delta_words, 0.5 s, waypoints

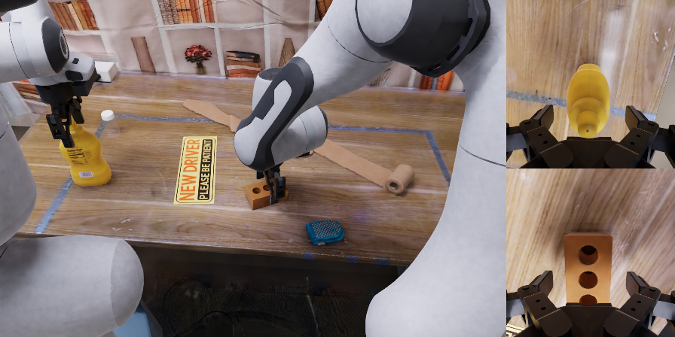R 54 690 629, 0 100 0, 36 0 -93, 85. L -412 568 687, 0 100 0, 8 0 -100, 85. Camera 731, 2 70 71, 100 -3 0

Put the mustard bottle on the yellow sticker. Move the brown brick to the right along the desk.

R left 1 down 14 away 1 tipaway 0 close 40 L right 1 down 21 away 1 cw 1 close 40
